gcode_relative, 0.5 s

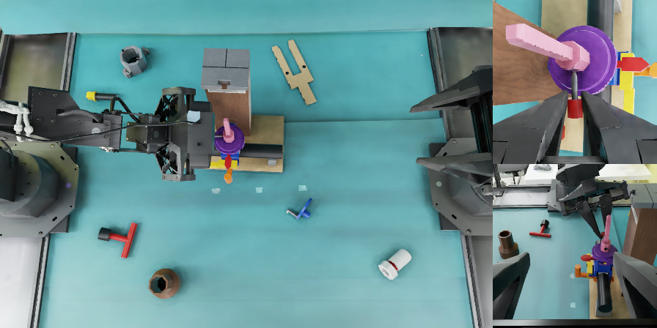R -1 -213 346, 1 99 -17, 100 -1 -1, 61. L 70 75 149, 24 -57 -79, -95 3 -30, 9. Camera -158 -3 784, 26 2 -96, 0 -100 -2

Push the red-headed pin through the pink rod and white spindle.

T1 G91 G1 X0.0 Y0.0 Z0.0 A0.0 B0.0 C0.0 S60.2
T2 G91 G1 X0.0 Y-5.8 Z0.6 A0.0 B0.0 C-0.1 S0.0
